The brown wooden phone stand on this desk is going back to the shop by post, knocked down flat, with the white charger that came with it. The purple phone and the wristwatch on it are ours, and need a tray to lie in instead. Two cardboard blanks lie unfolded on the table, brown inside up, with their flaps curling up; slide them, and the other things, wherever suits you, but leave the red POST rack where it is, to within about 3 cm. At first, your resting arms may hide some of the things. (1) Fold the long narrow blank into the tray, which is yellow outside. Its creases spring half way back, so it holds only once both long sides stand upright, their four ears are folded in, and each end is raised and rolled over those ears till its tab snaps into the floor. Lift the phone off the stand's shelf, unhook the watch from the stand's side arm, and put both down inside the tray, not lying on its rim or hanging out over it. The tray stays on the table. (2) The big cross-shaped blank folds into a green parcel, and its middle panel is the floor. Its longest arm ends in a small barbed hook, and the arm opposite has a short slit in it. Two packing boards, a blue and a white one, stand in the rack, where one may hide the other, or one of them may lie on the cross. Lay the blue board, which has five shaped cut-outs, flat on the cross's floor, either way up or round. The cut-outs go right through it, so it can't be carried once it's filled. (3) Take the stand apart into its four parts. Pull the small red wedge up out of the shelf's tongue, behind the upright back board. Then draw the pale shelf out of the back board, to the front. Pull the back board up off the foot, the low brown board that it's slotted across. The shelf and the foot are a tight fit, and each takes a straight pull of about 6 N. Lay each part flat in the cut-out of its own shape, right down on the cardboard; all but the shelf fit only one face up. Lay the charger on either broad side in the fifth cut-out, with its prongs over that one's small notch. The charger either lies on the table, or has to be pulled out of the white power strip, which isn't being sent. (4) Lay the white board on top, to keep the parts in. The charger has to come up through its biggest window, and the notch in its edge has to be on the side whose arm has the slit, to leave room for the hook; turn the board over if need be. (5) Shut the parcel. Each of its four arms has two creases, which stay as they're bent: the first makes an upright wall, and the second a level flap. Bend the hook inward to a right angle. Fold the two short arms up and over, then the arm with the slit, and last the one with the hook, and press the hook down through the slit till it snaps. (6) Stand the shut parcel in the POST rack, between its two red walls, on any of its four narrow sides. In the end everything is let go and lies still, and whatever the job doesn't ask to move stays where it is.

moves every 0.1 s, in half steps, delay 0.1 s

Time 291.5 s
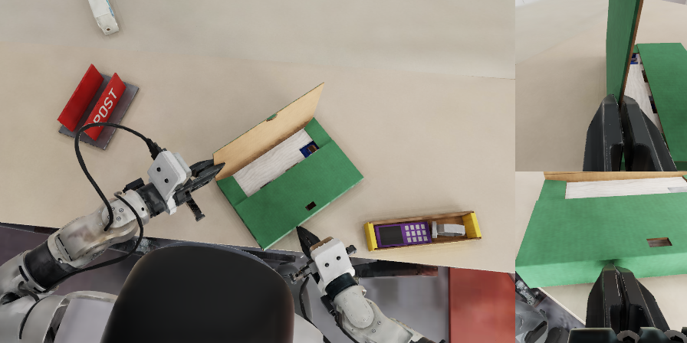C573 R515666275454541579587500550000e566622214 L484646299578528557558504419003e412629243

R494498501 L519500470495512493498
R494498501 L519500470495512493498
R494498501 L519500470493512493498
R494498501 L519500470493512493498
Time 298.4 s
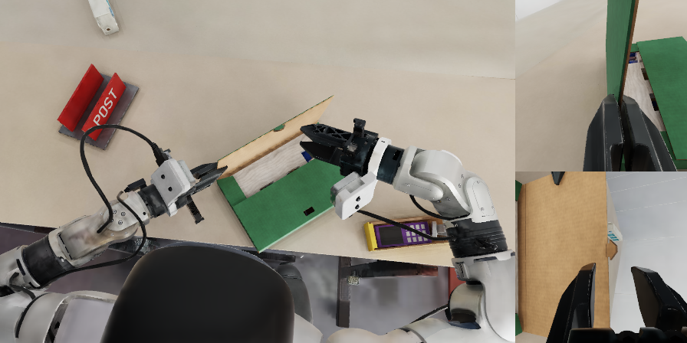C573 R512625302415530544483407531027e566615243 L485646297580526553551515416002e411625245

R472514515
R478514512498500498496
R481514509
R481512507
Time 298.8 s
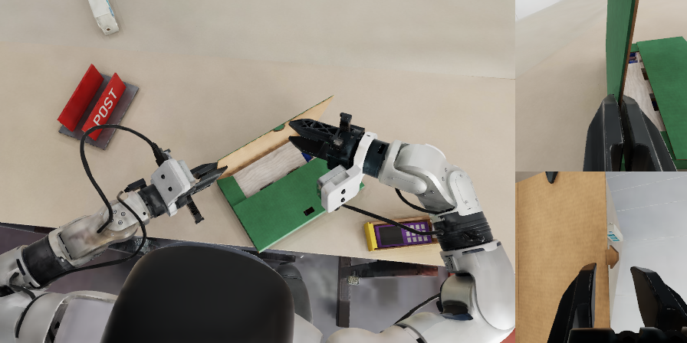C573 R508626305416530544483407532026e564617245 L485646297580526553551515416002e411625245

R483510507
R487510504
R492508501500498498487
R496506499500500498487
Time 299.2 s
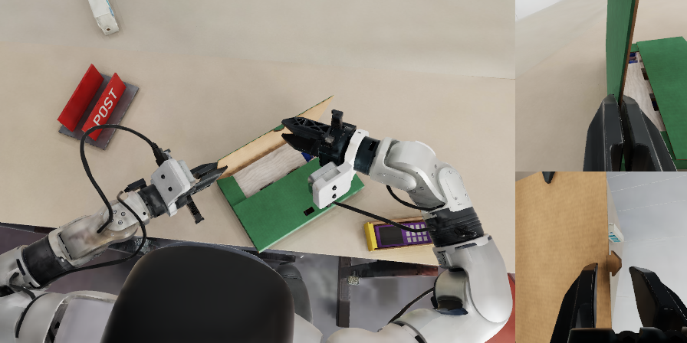C573 R506627306416531544483407532022e563618247 L485646297580526553551515416002e411625245

R498504498500500498493
R498504498
R498506498
R498506498
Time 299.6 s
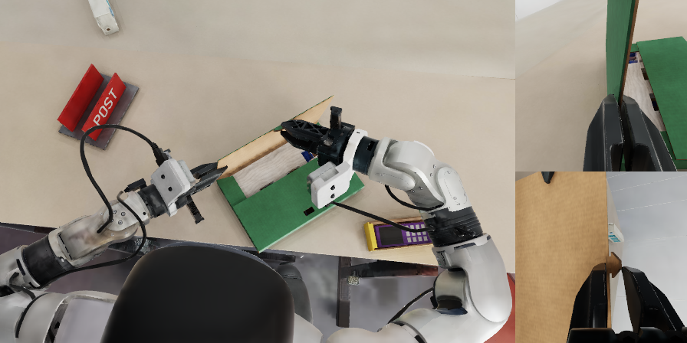C573 R506627306416531544483407532012e563618247 L485646297580526553551515415002e411625245

R500504498500498498487
R500502498500498498487
hold
hold
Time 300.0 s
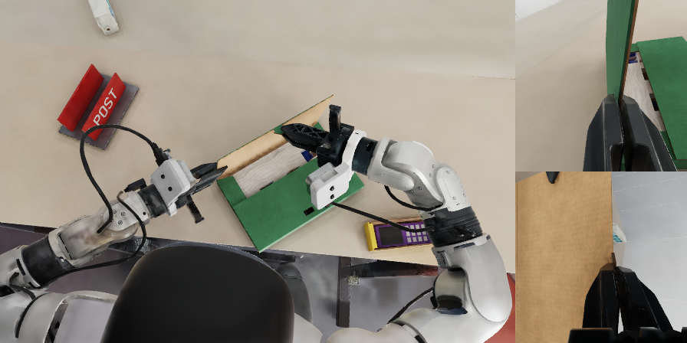C573 R506628306416532544482407532002e563618247 L485646297580526554551515416002e411625245

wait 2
R500500500511500506498
R500500500523500515498
R500500500529500517498
R500500500532500519498
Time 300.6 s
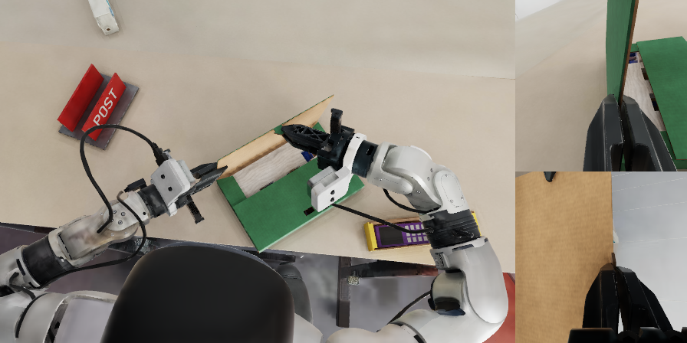C573 R506628306414524546486404525002e563620246 L485646297580526554551515416002e411625245

R500500500532502519498
R498500500533502519498
R498500500533502517498
R498500500533500517498
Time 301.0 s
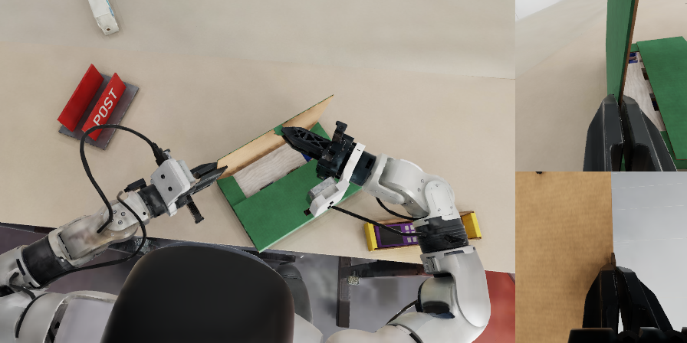C573 R506629306413506549497400507002e561626245 L485646297580526554552515416002e411625245

R500500500522500511498
R500500500511500506498
hold
hold
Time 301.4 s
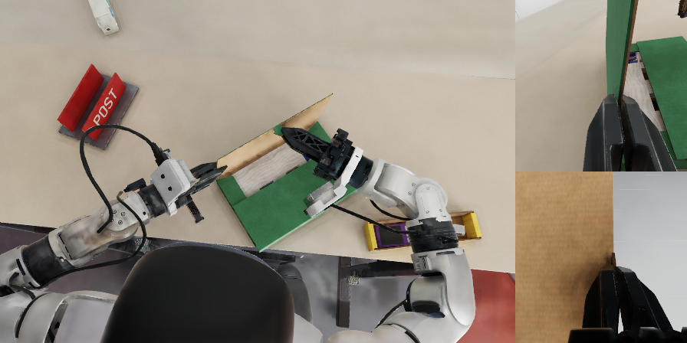C573 R506629306413495549503400496002e559630245 L485646297580526554552515416002e411625245

hold
hold
R500498498500500502514
R500498498500500502511
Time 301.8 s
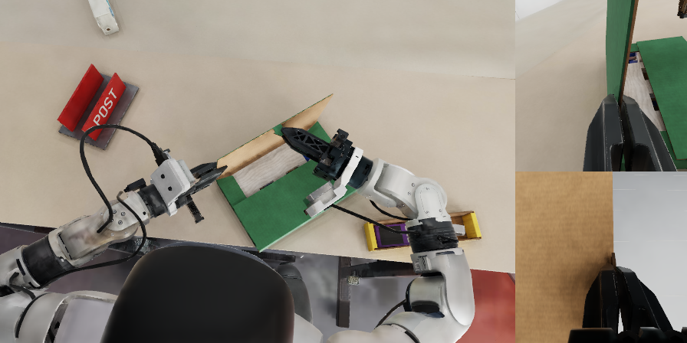C573 R506629306413495549503400495003e559630245 L485646297580526554552515416002e411625245

R498498498500498500508
hold
hold
hold
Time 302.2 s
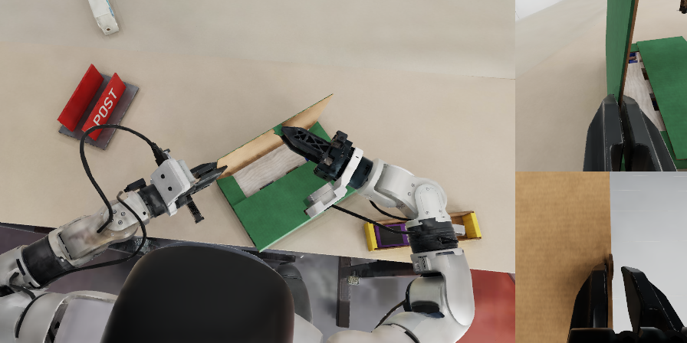C573 R506628306413494549504400495012e559630245 L485646297580526554552515416002e411625245

R500502502500500498513
R500502502500500498513
R500502500500500500507
hold
